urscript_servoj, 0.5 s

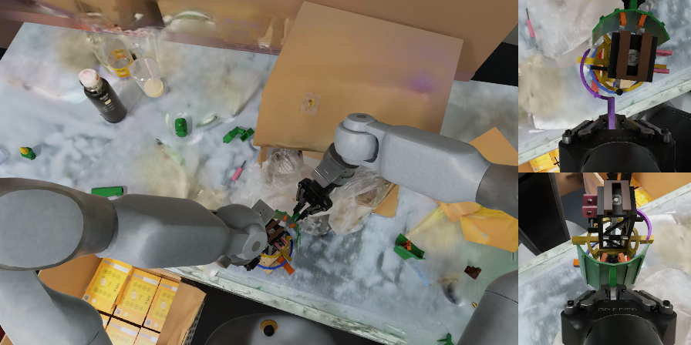R joints -146 -57 84 89 41 7 -61, 390 -65 158, -33 39 -86, 77 64 0, 9. L joints -64 -75 114 -123 -158 32 -26, 294 70 180, 1 -1 -100, -69 -73 0, 11. Camera 151 36 1158, 34 -1 -94, -4 -100 0
servoj([-2.5396, -0.9985, 1.4708, 1.5595, 0.7226, 0.1233, -1.0571]) # right
rq_move(232) # right
servoj([-1.1136, -1.3035, 1.9819, -2.1540, -2.7585, 0.5565, -0.4577]) # left
rq_move(228) # left

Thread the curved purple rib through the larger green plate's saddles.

servoj([-2.5678, -1.0138, 1.4644, 1.5413, 0.7059, 0.1322, -1.0355]) # right
rq_move(255) # right
servoj([-1.1016, -1.3374, 1.9537, -2.1416, -2.7690, 0.5574, -0.4600]) # left
rq_move(255) # left
